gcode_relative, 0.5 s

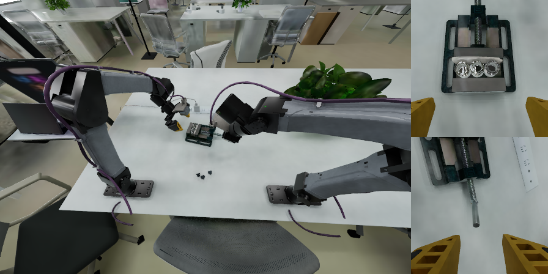R 231 -81 140, 51 15 -84, 82 -36 44, 39. L 323 140 88, -15 -61 -78, -98 22 2, 91. Camera -79 2 554, 55 4 -83, 4 -100 -2

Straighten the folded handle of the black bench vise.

T1 G91 G1 X5.1 Y-5.8 Z-17.3 A-2.7 B0.2 C2.6 S38.8
T2 G91 G1 X-0.2 Y0.3 Z-1.7 A0.0 B0.4 C0.0 S92.1
